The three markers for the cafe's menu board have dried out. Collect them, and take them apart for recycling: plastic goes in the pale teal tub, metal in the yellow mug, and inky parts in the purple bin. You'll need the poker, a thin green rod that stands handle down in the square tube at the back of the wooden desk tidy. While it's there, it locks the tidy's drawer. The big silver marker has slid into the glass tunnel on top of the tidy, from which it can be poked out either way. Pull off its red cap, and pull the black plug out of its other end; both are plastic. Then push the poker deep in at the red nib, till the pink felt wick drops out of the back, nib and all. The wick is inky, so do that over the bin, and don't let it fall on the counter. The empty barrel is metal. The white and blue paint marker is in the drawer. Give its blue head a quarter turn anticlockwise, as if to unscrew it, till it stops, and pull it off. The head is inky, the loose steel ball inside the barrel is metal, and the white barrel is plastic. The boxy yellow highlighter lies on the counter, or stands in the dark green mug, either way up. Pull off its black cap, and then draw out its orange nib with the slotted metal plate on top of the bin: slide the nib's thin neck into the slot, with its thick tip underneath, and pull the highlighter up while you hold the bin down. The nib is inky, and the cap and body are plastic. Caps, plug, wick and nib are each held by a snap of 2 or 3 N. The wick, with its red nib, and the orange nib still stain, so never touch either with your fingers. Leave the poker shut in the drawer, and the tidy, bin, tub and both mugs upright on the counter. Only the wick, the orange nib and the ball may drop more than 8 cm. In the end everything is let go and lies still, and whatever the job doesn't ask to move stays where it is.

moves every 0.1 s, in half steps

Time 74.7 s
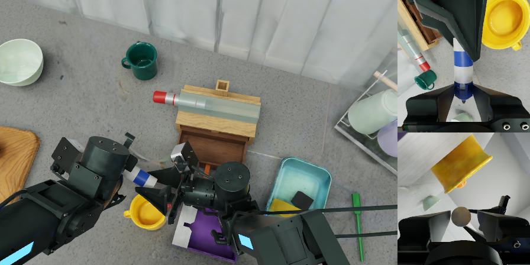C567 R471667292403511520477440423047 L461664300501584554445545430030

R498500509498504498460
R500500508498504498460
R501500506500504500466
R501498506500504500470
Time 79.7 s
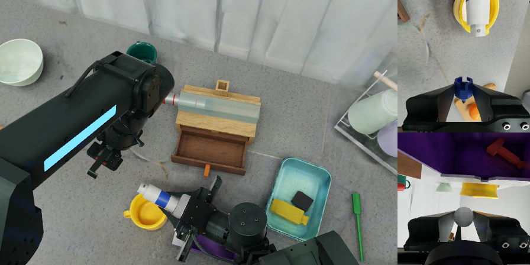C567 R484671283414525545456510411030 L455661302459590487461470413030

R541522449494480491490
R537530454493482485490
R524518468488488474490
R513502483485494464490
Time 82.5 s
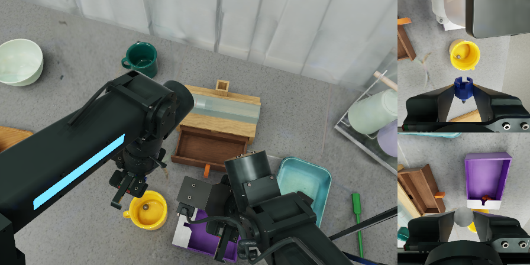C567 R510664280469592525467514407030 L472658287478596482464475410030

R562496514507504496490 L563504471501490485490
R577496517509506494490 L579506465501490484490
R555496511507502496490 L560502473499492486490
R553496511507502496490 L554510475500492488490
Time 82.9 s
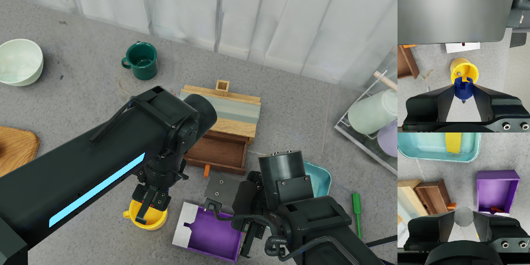C567 R522664282472591530464519409030 L482659282485597481466477409030

R562498514507502496490 L559516471499492486490
R577498517509504496490 L574522464499492484490
R553498511505502497490 L558516472498494488490
R547500511505502497490 L552522475498492488490
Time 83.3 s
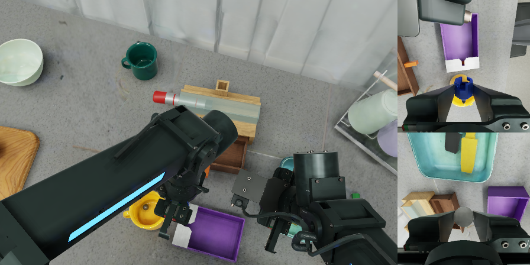C567 R534664285476591535462524411030 L492663276492598480468479408030

R556504515508502498490 L557528470499492486490
R575508519509506496490 L570534463499492484490
R554508513505502497490 L556524472498494488490
R546512513506502499490 L550528475498492488490
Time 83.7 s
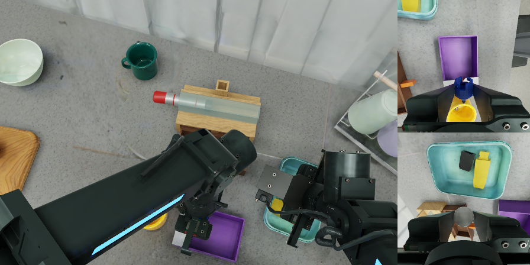C567 R545666288480589540459529414030 L502668271499598480469480407030

R555516517506502499490 L550536473498492488490
R570520524507504496490 L560544465499492484490
R549514519505502497490 L548530474498494488490
R537520519506500499490 L537534482498494490490
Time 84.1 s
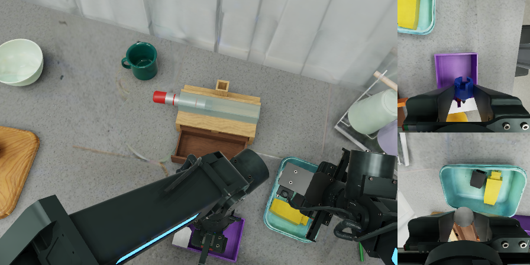C567 R556669291483588544458533416030 L510675266504598479472481406030

R535528519506500499490 L530540486498496490490
R541534518506502499490 L530544486498496490490
R527520513 L524528487498498492490
R510518510 L515522493499498494490
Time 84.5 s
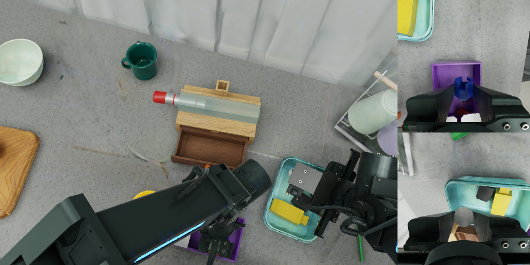C567 R562675293485587546457536417030 L513682264507598479473482405030

R501522506 L509522496
R500526502 L505524497
R500522500 L505520497
R500520500 L505514497
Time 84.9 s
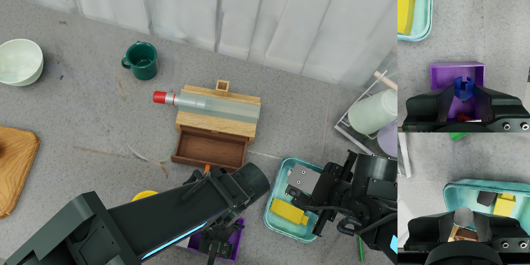C567 R563679294485587547457537417030 L513686264508598479473482405030

R500518500 L507514496
R500512498 L505508497
R498512498 L505510497
R498514498 L505510497
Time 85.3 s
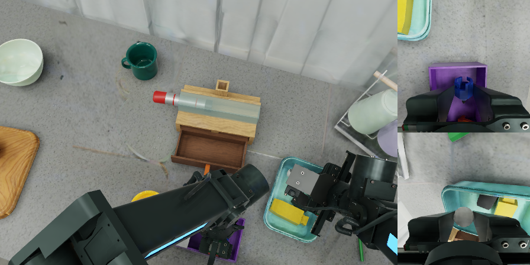C567 R563681295485587547457537418030 L513688264508598479473482405030

R497516496 L505512497
R497510496 L505506497
R497504496 L505502497
R497502496 L505500497
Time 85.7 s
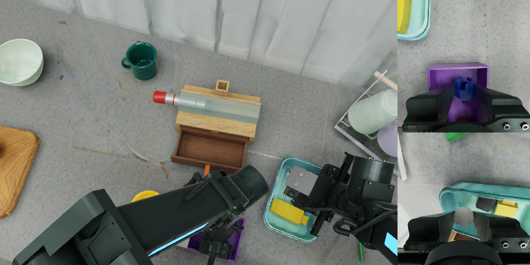C567 R563683295485587547457537418030 L513689264508598479473482405030

R497502496 L505500497
R497502496 L505500497
R497502496 L504500497
R497502496
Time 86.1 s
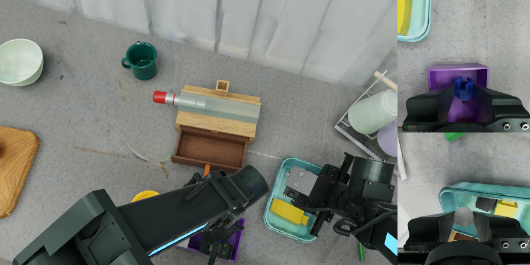C567 R563683295484587547457537417030 L513689264509597479473482405030

hold
hold
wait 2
R500500500500500500515 L500500500500500500515
R500500500500500500515 L500500500500500500515
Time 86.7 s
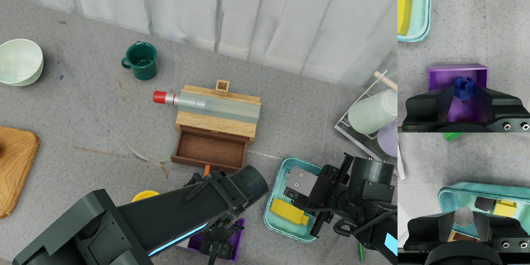C567 R562683294484587547457536417036 L514689264509597479473482405036

R500500500500500500513 L500500500500500500513
hold
hold
hold
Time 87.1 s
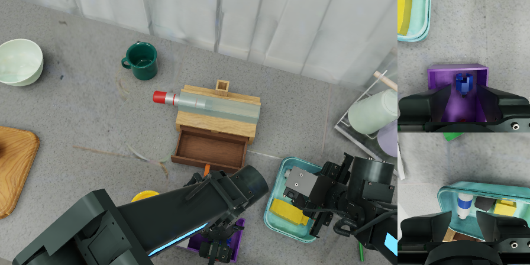C567 R562683294484587547457536417043 L514689264509597479473482405043

hold
R502494498 L500494502
R503488495 L498488502
R496464493501502504500 L493460514504500499500
R488442492502504508500 L490434529510500498500
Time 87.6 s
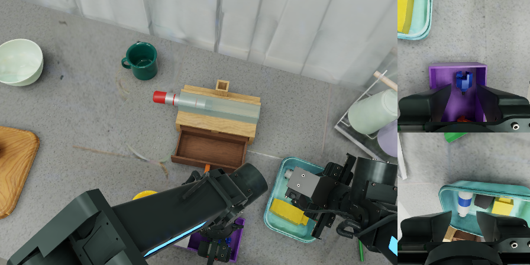C567 R562679293483587547456536418043 L513685265509597479474483405043

R468442503503506516500 L483434548518500496500
R451456512502508522500 L474450563524500497500
R442466514501508526500 L471462565526500499500
R441464522502510528500 L472468571530500496500
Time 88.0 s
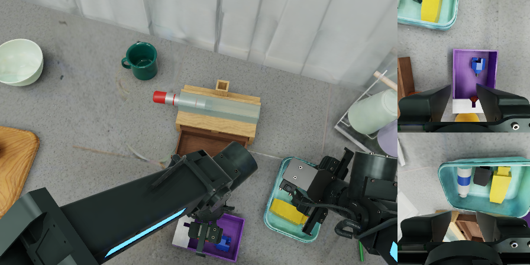C567 R554672295474583549449531420043 L508677275512599492476495403043

R440464527504512530500 L475472575532502496500
R438466527504512530500 L473474579534502495500
R461476520504508520500 L485480554524502497500
R460472523504510520500 L485480556524502495500
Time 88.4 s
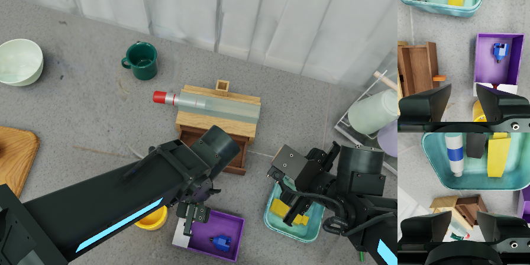C567 R545668298465578551440524423043 L504674286514599507476511403043

R452468526505510524500 L480482563527502494500
R437462531506510529500 L474478581534500495500
R437460533506512529500 L475480587536500497500
R437462533506512529500 L477482584536500495500
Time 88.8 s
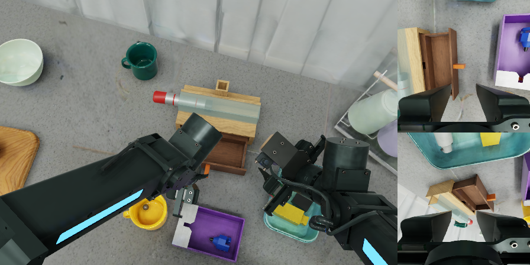C567 R534663302456571555433515428043 L498673299516596524478527406043

R439464531506512529500 L476484583536500495500
R444466528506512527500 L475484585536500495500
R450470527503510526500 L475486589538500494500
R454474524503510524500 L477488584536500495500
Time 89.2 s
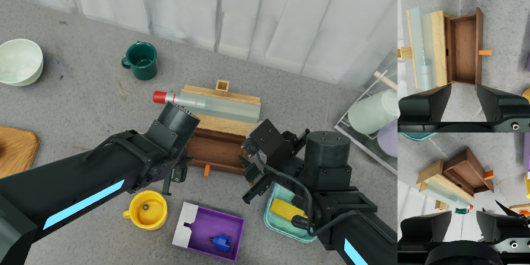C567 R524658307449562559427505432043 L493672313519589542481545413043

R469480519503508516500 L476496583536500497500
R482484514504504509500 L474502583536502497500
R492490510503504505500 L476502581534502497500
R495492507 L487494556524502499500
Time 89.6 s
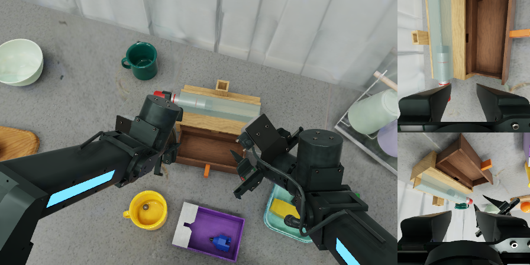C567 R521656308447559561425501434043 L488674326521580556483560422043

R495494507 L489494547522500499500
R499496504 L491498545522502499500
R499496504 L487500548522500498500
R499496504 L486498542518500498500
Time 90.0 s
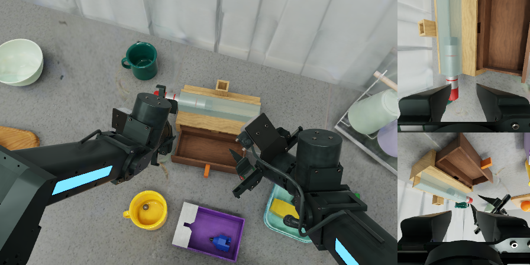C567 R520656308447558562425501434043 L485675333521574564485567428043

R499498504 L493494534516500499500
R501498504 L498494529514502499500
L501492524512502500500
L501492522512502500500
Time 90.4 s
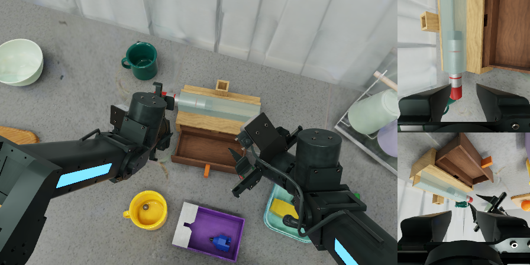C567 R520656309447558562425501434043 L484676336522570568485571431043

L499492523512502500500
L499492525512502500500
L499492525512502500500
L502490518510502500500
